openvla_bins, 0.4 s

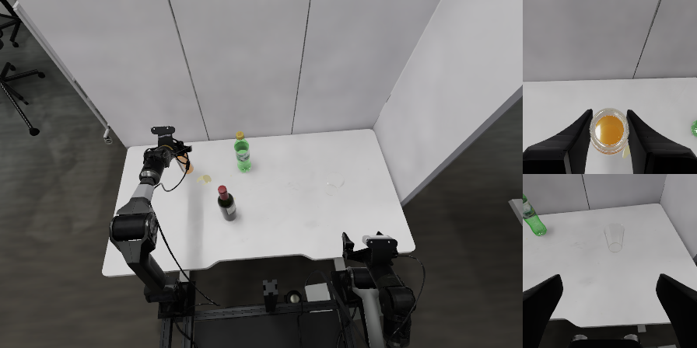R 303 189 829, -7 -49 87, 100 0 8, 99. L -326 -109 1061, -2 -29 96, 100 -5 0, 34. Camera 1068, -3 -51 -86

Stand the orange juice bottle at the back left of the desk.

128 128 128 128 128 128 255 92 123 131 128 119 113 80
